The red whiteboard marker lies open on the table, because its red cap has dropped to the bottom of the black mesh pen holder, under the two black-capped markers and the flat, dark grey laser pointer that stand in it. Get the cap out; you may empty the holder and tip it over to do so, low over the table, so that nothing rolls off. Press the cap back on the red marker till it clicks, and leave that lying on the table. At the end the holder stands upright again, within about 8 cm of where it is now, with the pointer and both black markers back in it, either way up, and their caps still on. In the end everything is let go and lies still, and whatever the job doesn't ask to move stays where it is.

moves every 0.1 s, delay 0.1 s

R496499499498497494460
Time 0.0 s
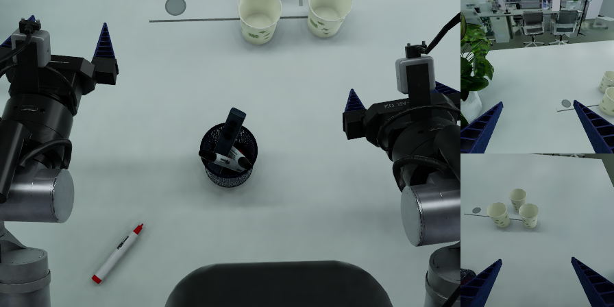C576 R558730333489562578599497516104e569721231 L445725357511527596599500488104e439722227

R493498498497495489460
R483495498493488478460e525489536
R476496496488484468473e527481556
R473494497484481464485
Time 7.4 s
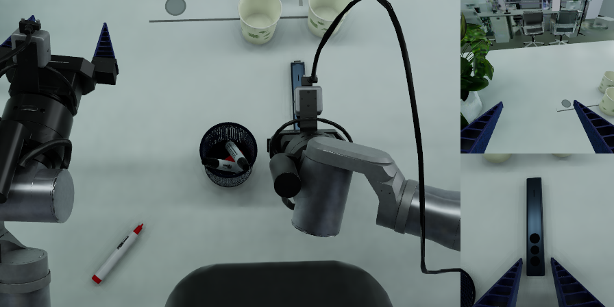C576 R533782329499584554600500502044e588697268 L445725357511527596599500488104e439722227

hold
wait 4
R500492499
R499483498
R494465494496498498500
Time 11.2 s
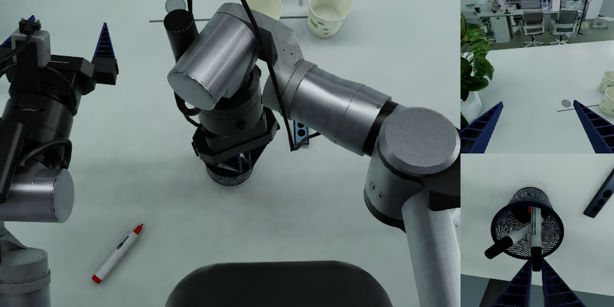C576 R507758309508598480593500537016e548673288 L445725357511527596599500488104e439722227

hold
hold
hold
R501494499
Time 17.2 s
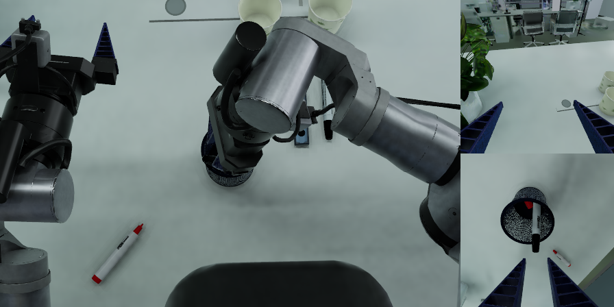C576 R495748312477597496519501402034e570685283 L445725357511527596599500488104e439722227

R496523498500505499500
R496520498
R497515499
R499510499
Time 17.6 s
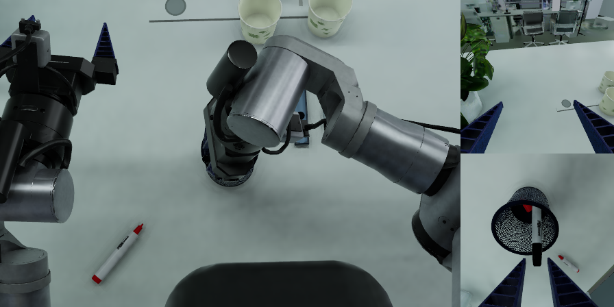C576 R493756311478597497515500401034e569688281 L445725357511527596599500488104e439722227

R500505500500500500467
R500502500500500500467
R500501500500500500480
R500501499500500500485
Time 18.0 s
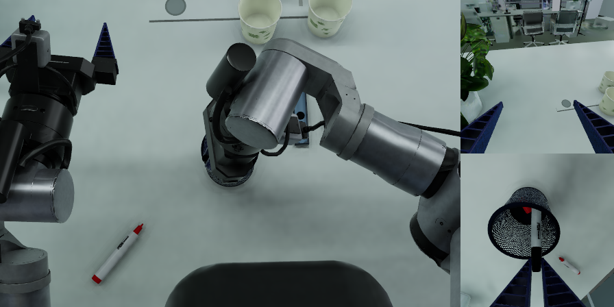C576 R493757311477597497515500401016e568689281 L445725357511527596599500488104e439722227

R500501499500500500485
R500501500500500500485
R499495500
R497488499
R490471499
R483458499
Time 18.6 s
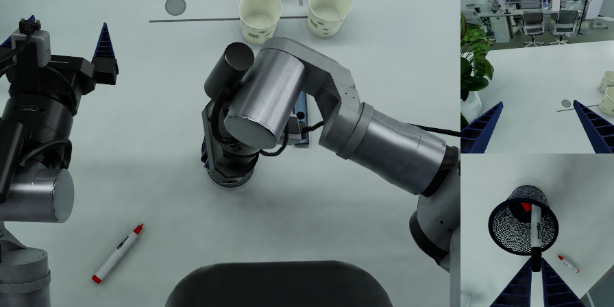C576 R492753310478598496514499401016e567687283 L445725357511527596599500488104e439722227

R474450499
R471448497
R479454499504495499490
R489462502508491498490
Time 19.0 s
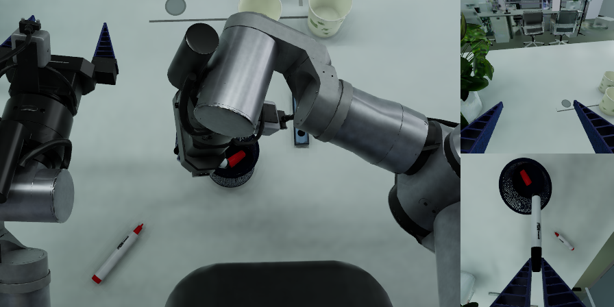C576 R482733309478598498517502401016e562679287 L445725357511527596599500488104e439722227

R513479506516481496490
R531492510523472494490
R549506512525470490490e547489497
R553512511525469489490e552491492
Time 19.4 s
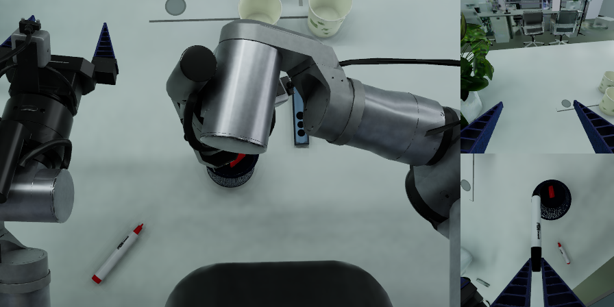C576 R493728314483596520551526418016e570674287 L445725357511527596599500488104e439722227

R557519512522472487490
R556524509519475486490
R555528509517478486490
R553532508516480486490
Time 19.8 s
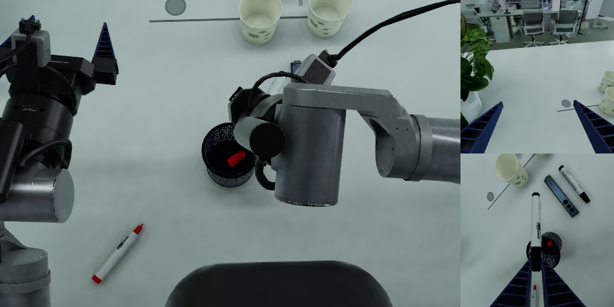C576 R517737321489589545582534454016e589673281 L445725357511527596599500488104e439722227

R551536508514482485490e534512473
R549540506512483485490e529514472
R547543506510486486490
R547545506510487485490
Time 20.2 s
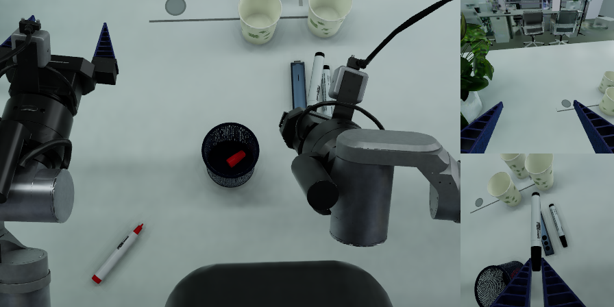C576 R537752327493579561596521483016e602676271 L445725357511527596599500488104e439722227

R546546507509489485490
R545548505508490486490
R535543505506492489490e505521480
R528540502504495491490e500522483
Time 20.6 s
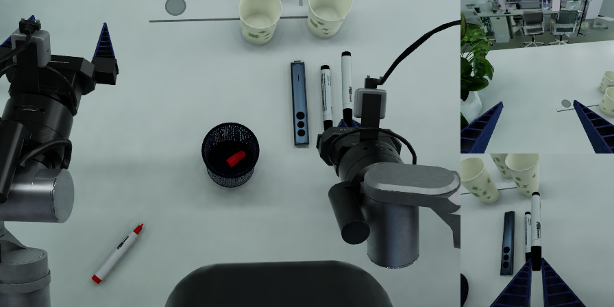C576 R554770330497571570600503501016e606682264 L445725357511527596599500488104e439722227

R513530502502498497490
R506526499
R501516500
R501511499
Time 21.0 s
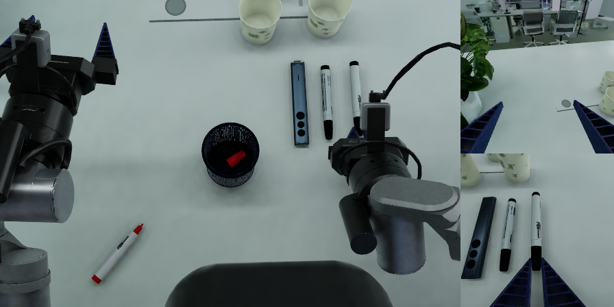C576 R557781331498570572600500503016e605688260 L445725357511527596599500488104e439722227

R500504501501500499520
R500502500500500499520
R500500500500501500516
hold
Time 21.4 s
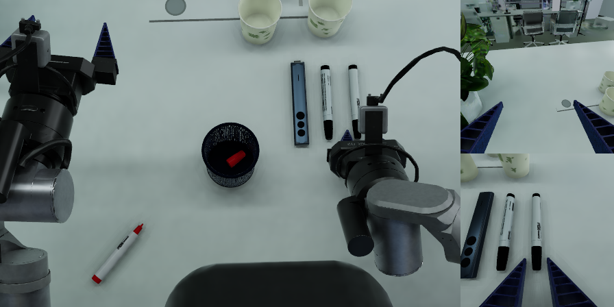C576 R557782331498570572600500503034e604689260 L445725357511527596599500488104e439722227

hold
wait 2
R499491498
R499482496500499500500
R489465491501492502500
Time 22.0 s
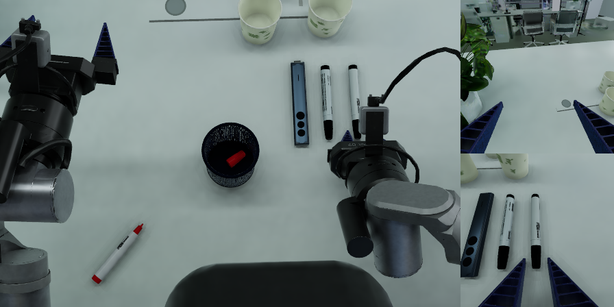C576 R557779329498570572600500503034e607686259 L445725357511527596599500488104e439722227

R479451487503486503500
R461453481506476506540
R449459477508469508540
R446477471510466508540e515495477
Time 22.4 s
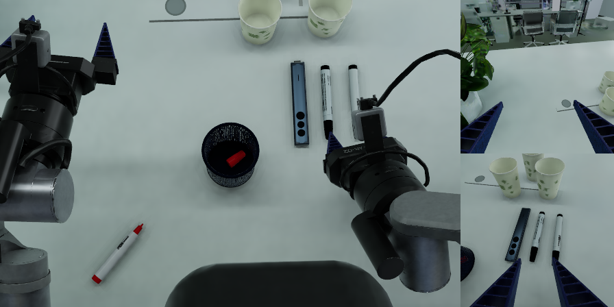C576 R542760323470562572594505535067e614679255 L445725357511527596599500488104e439722227

R442488470514464509537e508513473
R449508471514468508525
R474513485508483504510
R478514489507487505500
